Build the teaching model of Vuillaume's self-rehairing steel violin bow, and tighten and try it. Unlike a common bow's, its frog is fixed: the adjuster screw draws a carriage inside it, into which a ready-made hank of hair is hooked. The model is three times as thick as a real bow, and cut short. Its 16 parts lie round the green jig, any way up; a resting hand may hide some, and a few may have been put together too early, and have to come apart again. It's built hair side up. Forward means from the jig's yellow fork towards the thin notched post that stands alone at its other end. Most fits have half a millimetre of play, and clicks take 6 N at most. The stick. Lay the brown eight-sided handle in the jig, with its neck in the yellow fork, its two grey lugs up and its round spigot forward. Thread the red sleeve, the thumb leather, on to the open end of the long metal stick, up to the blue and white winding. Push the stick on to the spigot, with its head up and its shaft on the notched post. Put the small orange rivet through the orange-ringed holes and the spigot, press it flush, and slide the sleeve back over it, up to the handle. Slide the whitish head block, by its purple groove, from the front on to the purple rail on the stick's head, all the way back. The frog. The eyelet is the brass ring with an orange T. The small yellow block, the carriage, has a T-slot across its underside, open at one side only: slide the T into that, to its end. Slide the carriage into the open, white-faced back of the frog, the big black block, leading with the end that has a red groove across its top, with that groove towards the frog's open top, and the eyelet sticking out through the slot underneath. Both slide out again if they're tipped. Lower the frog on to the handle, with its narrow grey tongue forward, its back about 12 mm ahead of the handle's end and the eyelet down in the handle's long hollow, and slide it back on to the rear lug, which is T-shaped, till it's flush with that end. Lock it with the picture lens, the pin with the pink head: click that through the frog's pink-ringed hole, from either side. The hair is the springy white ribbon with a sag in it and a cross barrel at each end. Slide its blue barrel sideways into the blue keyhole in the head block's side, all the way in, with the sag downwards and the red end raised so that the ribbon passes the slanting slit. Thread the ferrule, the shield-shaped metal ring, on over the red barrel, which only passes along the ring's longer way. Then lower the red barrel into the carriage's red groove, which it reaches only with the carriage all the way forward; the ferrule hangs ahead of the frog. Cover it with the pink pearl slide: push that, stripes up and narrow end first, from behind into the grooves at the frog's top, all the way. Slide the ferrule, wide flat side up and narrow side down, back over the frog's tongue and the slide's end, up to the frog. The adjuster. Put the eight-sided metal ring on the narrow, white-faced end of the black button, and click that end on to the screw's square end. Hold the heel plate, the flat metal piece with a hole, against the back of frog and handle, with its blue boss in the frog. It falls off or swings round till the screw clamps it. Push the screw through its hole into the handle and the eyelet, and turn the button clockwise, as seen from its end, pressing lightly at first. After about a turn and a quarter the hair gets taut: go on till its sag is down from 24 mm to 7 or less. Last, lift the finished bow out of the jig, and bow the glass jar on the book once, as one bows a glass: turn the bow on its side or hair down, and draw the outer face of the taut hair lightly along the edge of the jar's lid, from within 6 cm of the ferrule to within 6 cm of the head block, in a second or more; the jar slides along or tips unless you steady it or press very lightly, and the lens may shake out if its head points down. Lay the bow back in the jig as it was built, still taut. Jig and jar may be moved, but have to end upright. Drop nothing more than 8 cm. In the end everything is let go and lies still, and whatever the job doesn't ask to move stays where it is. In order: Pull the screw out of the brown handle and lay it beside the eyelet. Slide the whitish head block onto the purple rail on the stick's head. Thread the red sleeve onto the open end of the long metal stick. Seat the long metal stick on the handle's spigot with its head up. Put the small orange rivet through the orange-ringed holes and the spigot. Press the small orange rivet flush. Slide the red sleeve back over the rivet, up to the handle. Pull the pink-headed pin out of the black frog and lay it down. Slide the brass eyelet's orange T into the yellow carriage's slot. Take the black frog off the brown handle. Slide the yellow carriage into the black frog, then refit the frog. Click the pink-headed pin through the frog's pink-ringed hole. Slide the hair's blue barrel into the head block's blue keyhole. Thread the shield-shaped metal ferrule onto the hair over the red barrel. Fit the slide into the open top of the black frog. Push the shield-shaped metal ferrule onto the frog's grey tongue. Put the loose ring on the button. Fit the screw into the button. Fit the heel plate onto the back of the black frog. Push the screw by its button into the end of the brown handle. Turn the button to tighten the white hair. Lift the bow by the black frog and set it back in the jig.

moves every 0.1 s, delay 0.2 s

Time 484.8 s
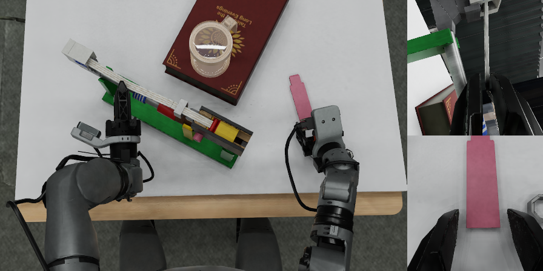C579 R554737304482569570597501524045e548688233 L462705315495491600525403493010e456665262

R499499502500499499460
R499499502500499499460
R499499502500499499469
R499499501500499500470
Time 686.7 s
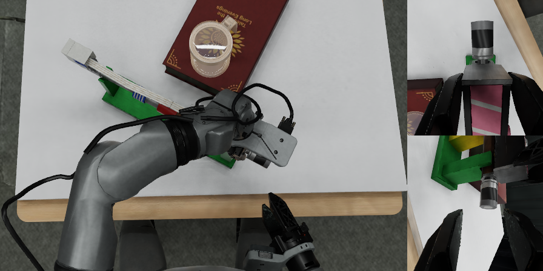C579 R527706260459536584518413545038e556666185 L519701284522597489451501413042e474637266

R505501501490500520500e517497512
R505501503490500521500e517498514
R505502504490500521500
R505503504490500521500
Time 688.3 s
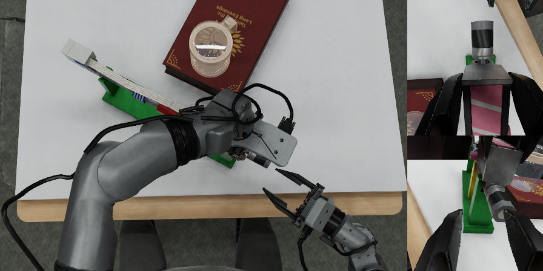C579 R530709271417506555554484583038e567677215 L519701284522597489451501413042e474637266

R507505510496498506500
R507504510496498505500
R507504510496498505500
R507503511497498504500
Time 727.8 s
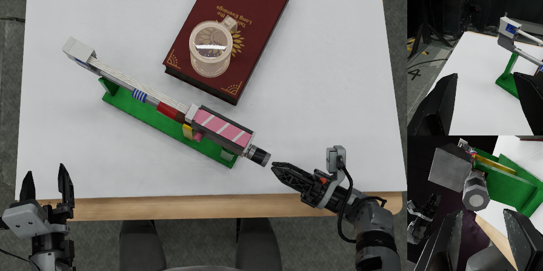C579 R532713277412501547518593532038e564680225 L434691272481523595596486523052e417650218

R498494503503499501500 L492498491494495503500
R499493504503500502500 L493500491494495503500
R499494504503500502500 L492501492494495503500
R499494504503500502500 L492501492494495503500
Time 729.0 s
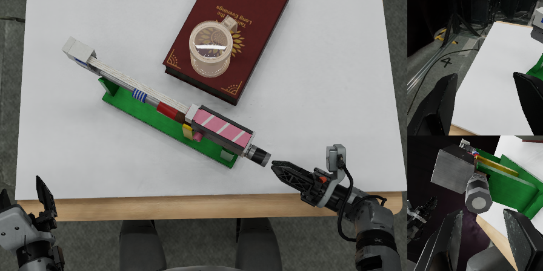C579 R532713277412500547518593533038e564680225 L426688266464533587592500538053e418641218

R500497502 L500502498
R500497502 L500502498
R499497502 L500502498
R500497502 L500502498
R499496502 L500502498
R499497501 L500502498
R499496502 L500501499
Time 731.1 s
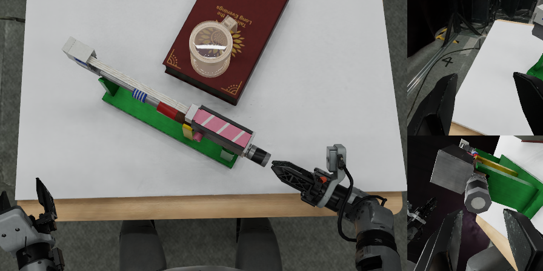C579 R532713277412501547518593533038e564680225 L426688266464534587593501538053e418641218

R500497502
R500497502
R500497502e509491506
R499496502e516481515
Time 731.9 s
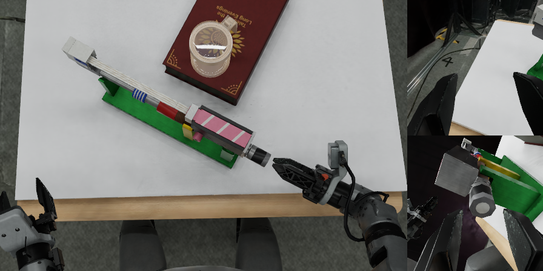C579 R532711278411500546518592535038e569674230 L426688266464534587593501538052e418641218

hold
R499497502
R499497502
R499498501
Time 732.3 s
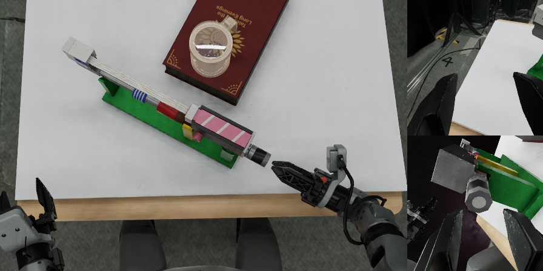C579 R532712277412500547518593534038e569674230 L426688266464534587593501538052e418641218

R499498501
R499498501
R499498501
R499498501
R499498501
R499498501
R499498501
R499498501
R499498501
R499498501
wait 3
R503494506504507498515
R505487512508513497515
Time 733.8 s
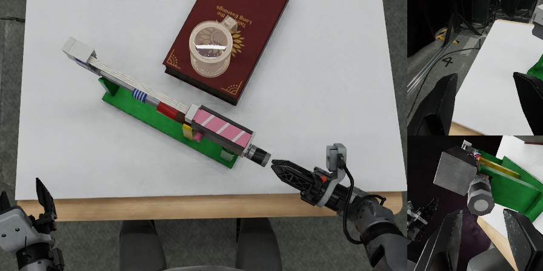C579 R532712278412499547517592534038e570674230 L426688266464534587593501538052e418641218

R506484516513516495508
R505483517517515493500
R505485515518513490500
R505486513518513488500
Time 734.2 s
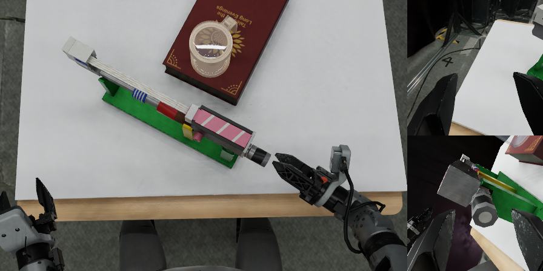C579 R533708281420497559527587542052e571673225 L426688266464534587593501538052e418641218

R505487512518512487500e497505484
R505487511517512487500e496506485
R505487511517512486500
R505486511517512486500
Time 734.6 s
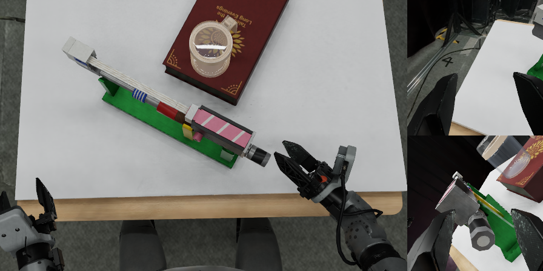C579 R534704285429494570545573551052e570674221 L426688266464534587593501538052e418641218

R504487510517512486500
R505487509516512485500
R505488508515512484500
R504487507515512484500
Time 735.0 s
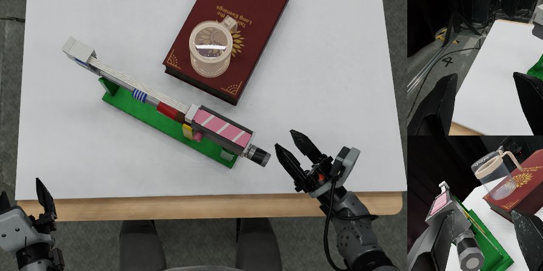C579 R536701288438492578562556555052e569675218 L426688266464534587593501538052e418641218

R504488507513511483500
R504488507511511482500
R503488506508510480500
R503488506507510479500
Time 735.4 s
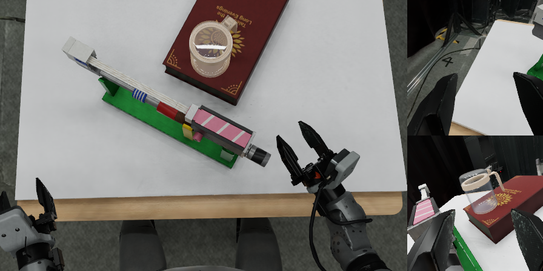C579 R537697291449491585580531551052e569675216 L426688266464534587593501538052e418641218

R503488505507509479500
R502489505506509479500
R503489505505509478500
R502489505505508478500
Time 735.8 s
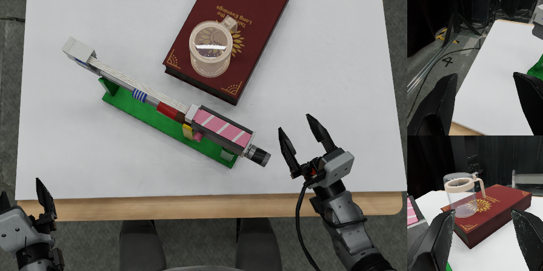C579 R538694293456496590589509544052e571673216 L426688266464534587593501538052e418641218

R503489505504507477500
R503489505504507477500
R503489505503507477500
R502490505503506477500
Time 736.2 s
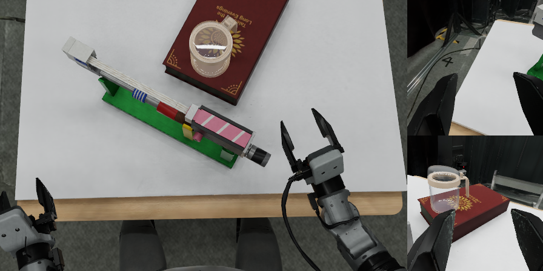C579 R539690295466504594592480534052e574669217 L426688266464534587593501538052e418641218

R502489506502504476500
R503488506502504476500
R503489505502503476500
R502489505501502476500
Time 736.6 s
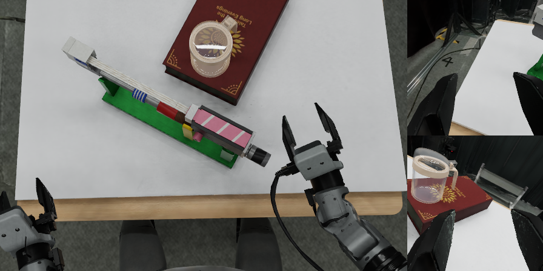C579 R540688297472511595586458530052e576665219 L426688266464534587593501538052e418641218

R502489504501501476500
R501491503500500476500
R501492503500498476500
R501493503499497476500
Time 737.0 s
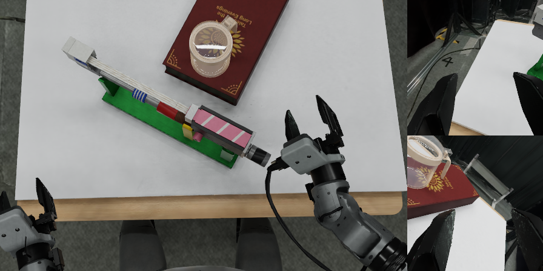C579 R540684299477520595569434530052e578659224 L426688266464534587593501538052e418641218

R500494502499496476500
R499494502499496477500
R499494502499494477500
R500495501498493477500
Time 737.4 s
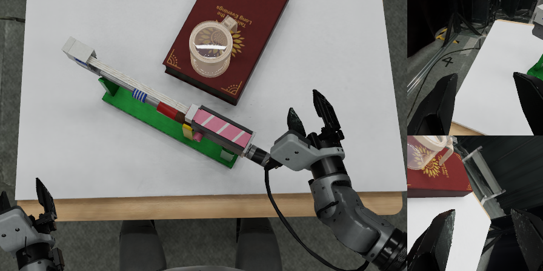C579 R539682300478528593546419535052e579655229 L426688266464534587593501538052e418641218

R501496501499496485500
R501497501501499493500
R501497501502500498500
R501496502503500499500
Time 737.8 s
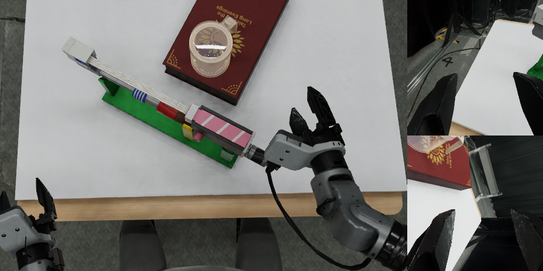C579 R539682300479536591528413541052e579651232 L426688266464534587593501538052e418641218

R501495502503500499500
R501495502503500499500
R501495502
R501495502
R501495502
R501495502
R501496502
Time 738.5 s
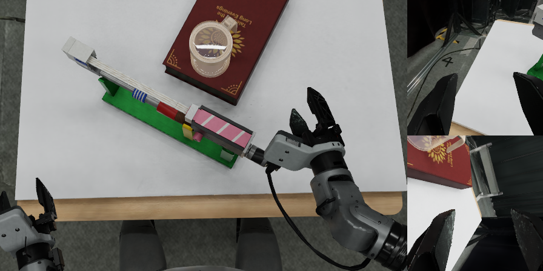C579 R539682300478536591528413541052e579651232 L426688266464534587593501538052e418641218

R501497502
R501498501
R500498501
R500498501
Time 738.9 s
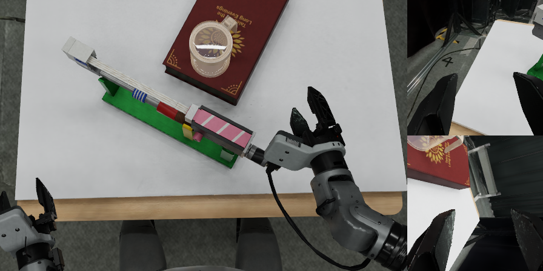C579 R539682300479535591527412540052e579651232 L426688266464534587593501538052e418641218

R500498501
R500497501
R500497501
R500498501
R501498501
R501498501
R501498501
R501498502
R501498502
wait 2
R499498501499496492500
R497497501498493485500
R496499500497490480500
R495503498496489480500
R496504498496488480500
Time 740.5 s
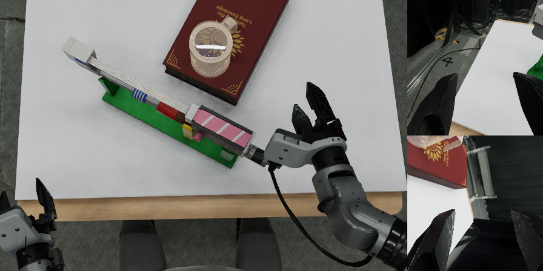C579 R538679301477538590512410541052e579648233 L426688266464534587593501538052e418641218

R495504498496488481500
R494504498496487482500
R495504499496487482500
R495504499497486482500
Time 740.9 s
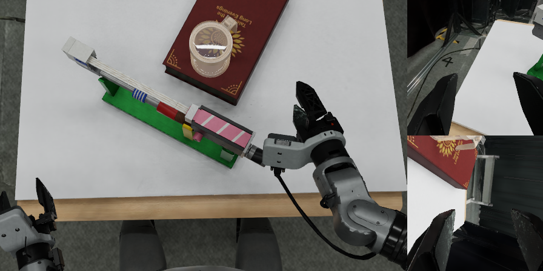C579 R536679301473547584485412544052e579644235 L426688266464534587593501538052e418641218

R494504499497485482500
R494505498497484482500
R494505498498484483500
R494506498499483484500
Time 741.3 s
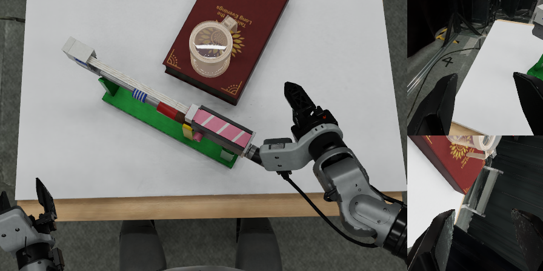C579 R533680300468555577459419541052e578641236 L426688266464534587593501538052e418641218

R493505499500483484500
R493505499502483485500
R492505498503482486500
R491507498504482487500
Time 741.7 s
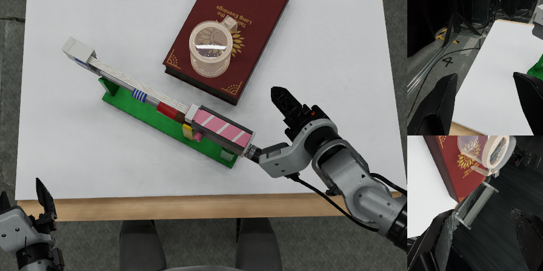C579 R530680299463561570436428529052e578640237 L426688266464534587593501538052e418641218

R490506498504481488500
R490506498504481488500
R490506498505481488500
R489507498505481489500
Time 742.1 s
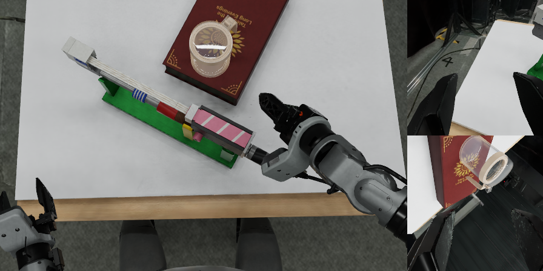C579 R526682298457564564422438508052e577640239 L426688266464534587593501538052e418641218

R489507498505481489500
R489507498505481490500
R488507497505481490500
R488508497506481490500
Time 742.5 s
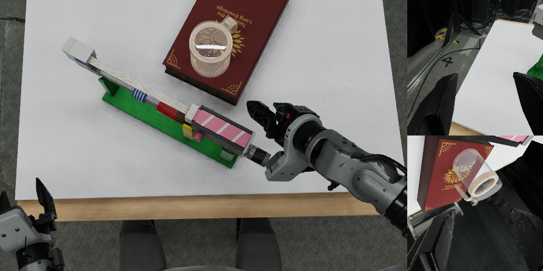C579 R523684298451565558416448487052e577641241 L426688266464534587593501538052e418641218

R488508497506480490500
R488509498506480491500
R487509498506480491500
R487509497507481492500
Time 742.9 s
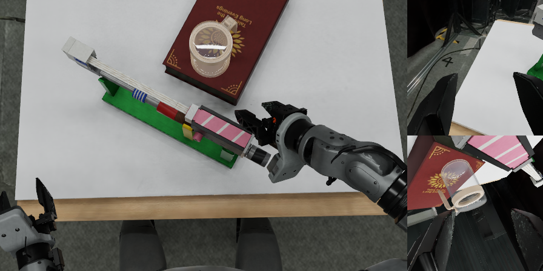C579 R518687296444567549417461460052e575643245 L426688266464534587593501538052e418641218

R487509497507481492500
R486509497507480493500
R485509498507480493500
R486509498507481493500
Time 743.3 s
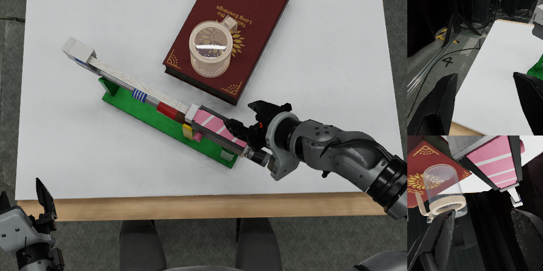C579 R513690295440569541425471440052e573645249 L426688266464534587593501538052e418641218

R488508498507484494500
R491507499506487496500
R492505499504489497500
R492503500504491498500
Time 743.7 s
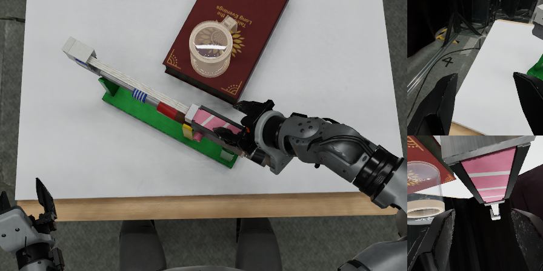C579 R509693294437570533439482423052e570647253 L426688266464534587593501538052e418641218

R492502500504492498500
R492503500504492498500
R491502500504491498500
R493500501503494499500
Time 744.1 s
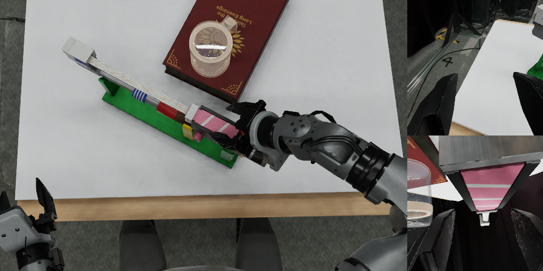C579 R506696293436571528449488415052e568648254 L426688266464534587593501538052e418641218

R496499502
R497498502e498494503
R497497502e498494503
R498497501
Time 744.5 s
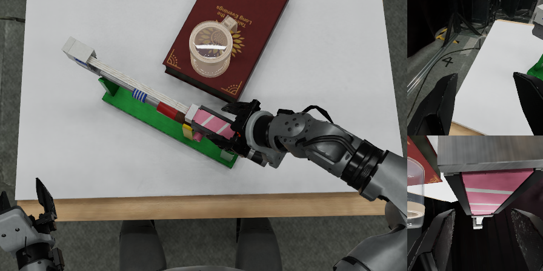C579 R505696293436572526453491412052e567648255 L426688266464534587593501538052e418641218

R498498501
R498497501
R498497502
R497497502
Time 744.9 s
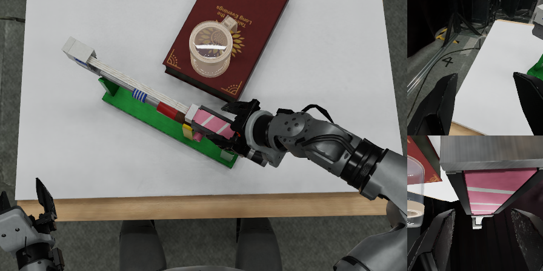C579 R505696293436572526454491412052e567647256 L426688266464534587593501538052e418641218

R498497502
R497497502
R497497501
R497497502
R497497501
R498497502
R497497501
R498497502
R498497502
R498497502
R498497502
R498497502
R498497501
R498498501
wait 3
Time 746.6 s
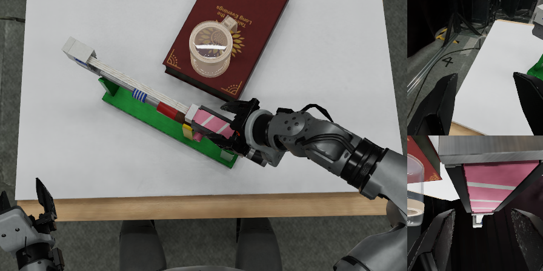C579 R505696293435571527454491412052e566647256 L426688266464534587593501538052e418641218

R493504501
R490507503501500500500
R490509504
R493508504502501498500
R495508504
R496508503
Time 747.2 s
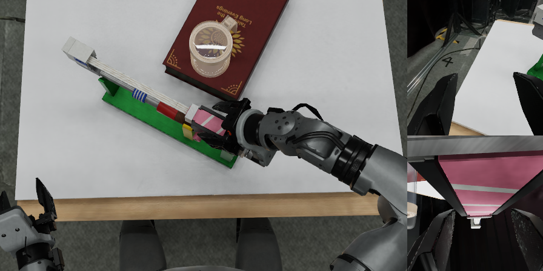C579 R501698294435571527454491412052e564649258 L426688266464534587593501538052e418641218

R497507503e494497505
R498507503e495495505
R497506502
R497507501
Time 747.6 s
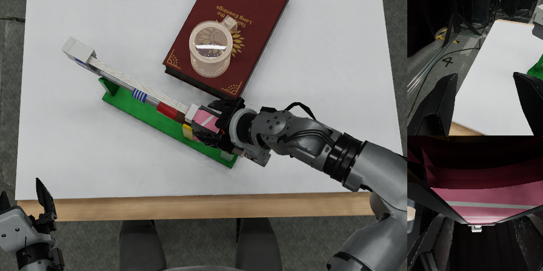C579 R499700295436572528454493412052e563650260 L426688266464534587593501538052e418641218

R498503501
R498500501
R497499500501500501460
R497499500501500501460
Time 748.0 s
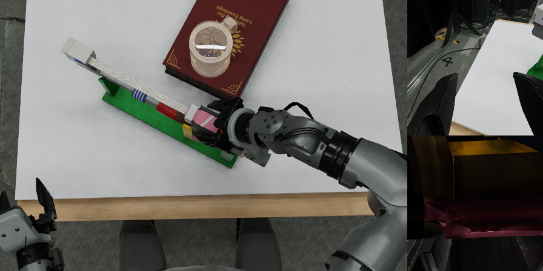C579 R499702295437572527453492412052e561649261 L426688266464534587593501538052e418641218

R498499502501500501460
R499499502501500501460
R498499501501500501460
R498499501
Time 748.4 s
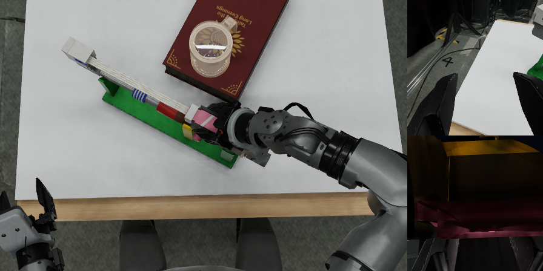C579 R499702295437572527453492412041e561649261 L426688266464534587593501538052e418640218

R498499501
R498499501
R498499501
R498499501
R498499501
R498499501
R498499501
R496496502503500501490 L508496507503505496500
R495492502505500501490 L517491513507510493500
R495490503506500500490 L522490518510513491500
R494487504507500501490 L525491520512514491500
R495483505506499501490 L527496521512515490500
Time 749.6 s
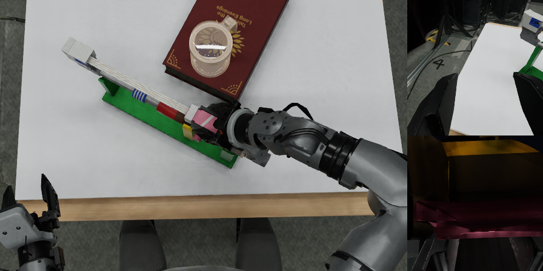C579 R499702295438573529453494412041e561649261 L430686269475530592596493529052e418642218

R495478506505499502490e500485502 L528499522512515490500
R495475506504499503490e500483502 L527504523511514491500
R495476506503500504490 L527506523511514491500
R494470504503500504490 L527510523511514492500
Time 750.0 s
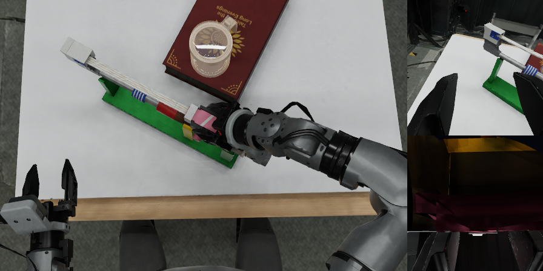C579 R499699295439573530454497411040e562646261 L441686277496518598597478508052e418649219

R493463502503500503490 L526513523511514492500
R492470500502499503490 L523515521511513492500
R492480502503499504490 L517515517509511493500
R494488503503499503490 L512512514507509495500
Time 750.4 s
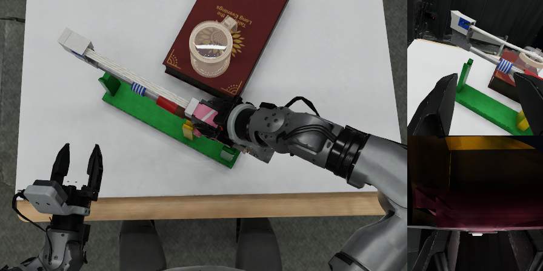C579 R499691296439573531453498412040e562642261 L452691285516505599593467487052e419660222

R494488503503499503490 L506506509505505497500
R494488504503500503490 L504506507504503497500
R494488504503500504490 L505506507504503497500
R494487504504499504490 L505506508504504497500
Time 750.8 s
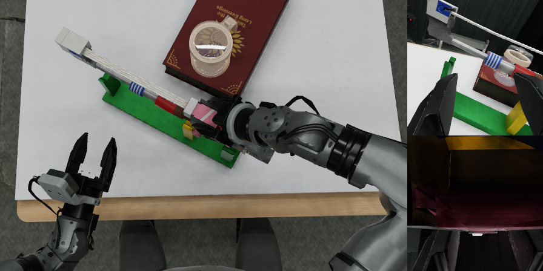C579 R499691295440574530453497412040e562641261 L456695288525498597590463476052e422668225

R493487505504499504490 L504504507504503497500
R493487505504499504490 L504504506504503497500
R493488505504499504490 L504503506504502498500
R493488505504499504490 L503503506504502498500
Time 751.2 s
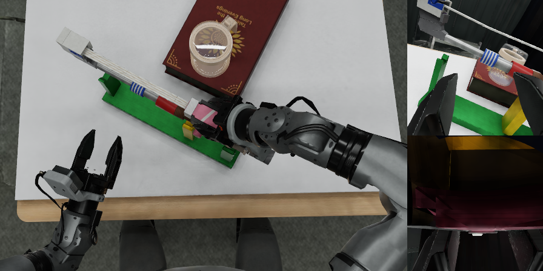C579 R499691295440574530452497412040e562641261 L458697289529494595587461471052e425671226

R493487505504499504490 L503502506503502498500
R493487504504499504490 L501500505502501498500
R493488505504499504490 L500498504
R493488505504500504490 L500497503
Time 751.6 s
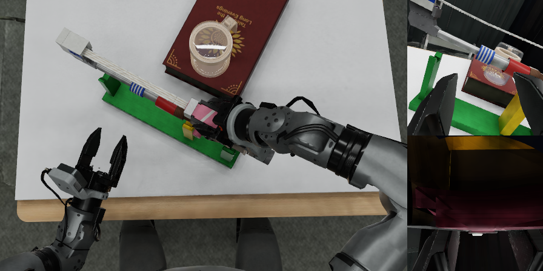C579 R499691295439574530453497412040e562641261 L459700290532491594585460467052e427674227

R493487505504500504490 L500497503
R493488505504500504490 L501497503
R493488504504499504490 L501497503
R493488504503499504490 L501497503
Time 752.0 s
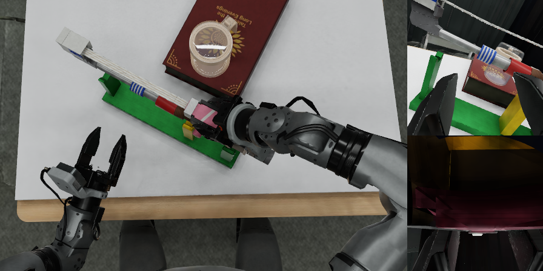C579 R499691295440574531452497412040e562641261 L459700290532491594585459467052e427674227

R493488504503499504490 L501497502
R493488505503499504490 L501497502
R493488505504499504490 L501497502
R493488504504499504490 L501497502
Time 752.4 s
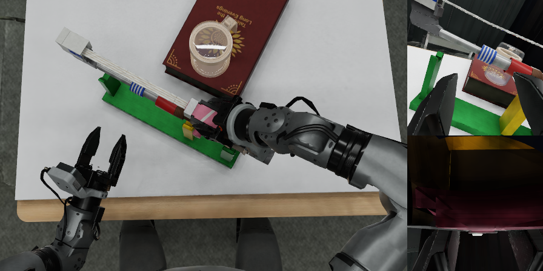C579 R499691295439574530453497412040e562641261 L459700290532491594585459467052e427674227

R494487505504499504490 L501497502
R494488505504500504490 L501497502
R494488506504500504490 L501497502
R494488506504500504490 L500497502
R494488505504500504490 L500498502
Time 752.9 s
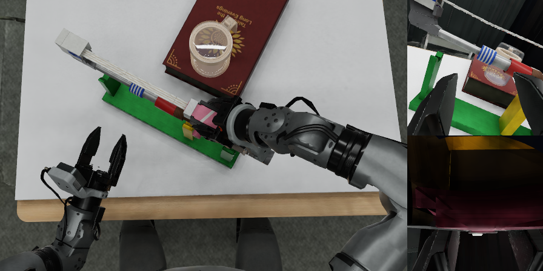C579 R499691295439574530453497412040e562641261 L459700291532491594585459467052e427674227

R494488505504499504490 L500498502
R494488505504499504490 L500498502
R494488505503499504490 L500498502
R494488505503500504490 L500498502
R494488505504500503490 L500498502
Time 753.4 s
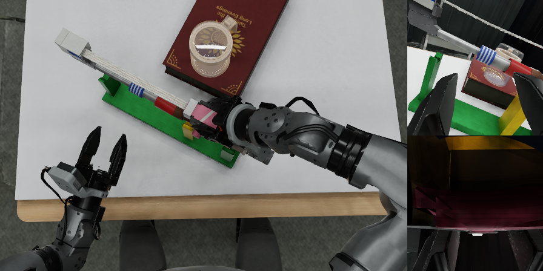C579 R499691295439573530453497412040e562641261 L460699291532490594585459467052e427674227

R494488505504500503490 L500498501
R494488506504500503490
R494488505503499504490 L500498501
R494488505503499504490 L500498501
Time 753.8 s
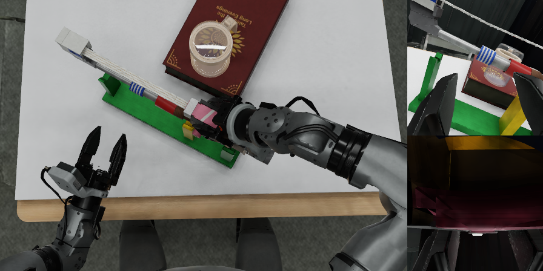C579 R499691295440574531452497412040e562641261 L459699291532490594585459467052e427674227

R493488504504499504490 L500498501
R494488505504500503490 L500498501
R494488506504500503490 L500498501
R494488505504500504490 L500498501
